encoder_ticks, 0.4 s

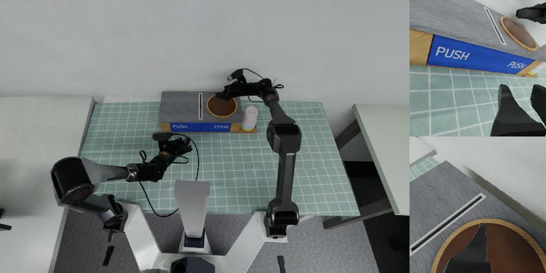R joints 5 135 -116 60 56 -71, 565 -103 147, 39 73 -56, 79 -58 -21, 70. L joints -52 85 -27 -46 -35 -4, 290 61 140, 81 -41 -43, -19 -86 47, 30. Camera -162 -24 914, 52 0 -85, 3 -100 2
2103,3581,727,2726,2683,1236,70,1454,3011,1742,1521,1650,2003,30

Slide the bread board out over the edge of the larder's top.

2097,3608,668,2725,2728,1248,70,1454,3011,1741,1523,1650,2004,30
